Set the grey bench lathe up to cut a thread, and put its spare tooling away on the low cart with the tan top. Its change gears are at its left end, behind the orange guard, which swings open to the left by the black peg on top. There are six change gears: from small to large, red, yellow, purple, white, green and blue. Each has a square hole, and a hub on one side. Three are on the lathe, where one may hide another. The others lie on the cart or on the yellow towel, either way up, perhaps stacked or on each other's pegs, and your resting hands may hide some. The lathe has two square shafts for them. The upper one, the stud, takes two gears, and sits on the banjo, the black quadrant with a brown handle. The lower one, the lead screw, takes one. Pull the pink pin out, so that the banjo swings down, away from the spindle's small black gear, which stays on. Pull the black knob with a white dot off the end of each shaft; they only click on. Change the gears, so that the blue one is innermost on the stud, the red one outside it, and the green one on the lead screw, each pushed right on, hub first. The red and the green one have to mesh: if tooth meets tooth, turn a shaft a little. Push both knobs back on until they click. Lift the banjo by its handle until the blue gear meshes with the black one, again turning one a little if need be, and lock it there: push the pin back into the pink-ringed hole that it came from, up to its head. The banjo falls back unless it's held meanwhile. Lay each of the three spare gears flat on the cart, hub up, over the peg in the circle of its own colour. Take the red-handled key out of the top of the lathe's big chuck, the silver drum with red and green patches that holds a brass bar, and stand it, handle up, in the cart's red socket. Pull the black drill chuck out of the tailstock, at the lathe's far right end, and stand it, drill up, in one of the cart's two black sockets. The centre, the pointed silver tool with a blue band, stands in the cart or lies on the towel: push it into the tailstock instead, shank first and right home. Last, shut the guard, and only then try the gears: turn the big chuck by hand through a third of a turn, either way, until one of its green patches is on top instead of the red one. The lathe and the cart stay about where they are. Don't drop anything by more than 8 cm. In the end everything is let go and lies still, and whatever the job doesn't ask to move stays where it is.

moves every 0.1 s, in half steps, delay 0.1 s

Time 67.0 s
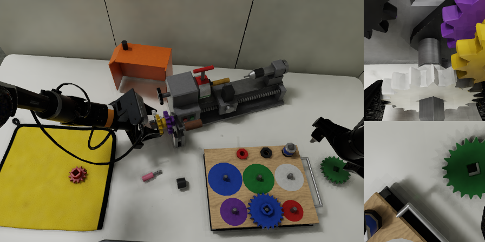C559 R587651319500596527575518437089 L485666348579557522529495404067

R361442529507524562485 L437498477
R361440527507518562479 L445470485506502498490
R361432525505516564485 L454444494514502497490
R363422521505514564479 L472396507526502493490
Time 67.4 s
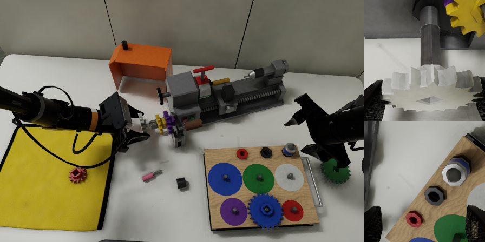C559 R562639325469589535553546429061 L475665345579557523530497405067

R365414519503512566485 L487360513536502490490
R366402513501508568488 L494342508539502488490
R370394508501504568495 L494340500540502490490
R378388502501502566500 L506352490538506490490
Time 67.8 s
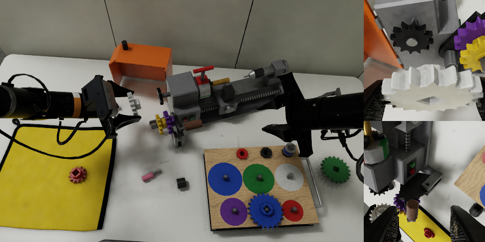C559 R543627329446574540532562428040 L472647349580550533531512406067

R388384496501500566500 L515366481536510490490
R416406494499498552500 L549394472529520489490
R442428493498498540500 L582416464525532489490
R470460495497498522500 L616436452523544489490
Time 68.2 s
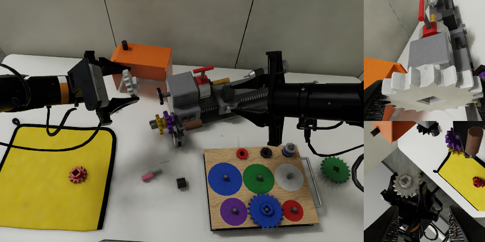C559 R523608329423549541507571430038 L476623348585537538527531409067

R486482497497500512500 L632446447523548489490
R494494496 L635460437519550489490
R496496496 L631468430517548489490
R496498496 L599476439512538491490
